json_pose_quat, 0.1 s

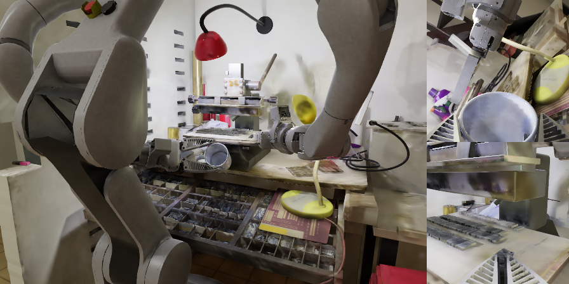R 332 -176 133, 76 64 -14, 64 -76 1, 6. L 180 -73 84, 63 -77 -9, -46 -27 -84, 83. Camera -619 -460 320, 88 43 -21, 43 -90 -1
{"right": {"position": [0.332, -0.176, 0.133], "rotation": [0.223, -0.709, -0.261, -0.616], "gripper": 0.006}, "left": {"position": [0.180, -0.073, 0.084], "rotation": [0.042, -0.430, 0.601, -0.672], "gripper": 0.083}}

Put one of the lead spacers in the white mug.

{"right": {"position": [0.325, -0.180, 0.135], "rotation": [0.221, -0.713, -0.257, -0.614], "gripper": 0.001}, "left": {"gripper": 0.043}}
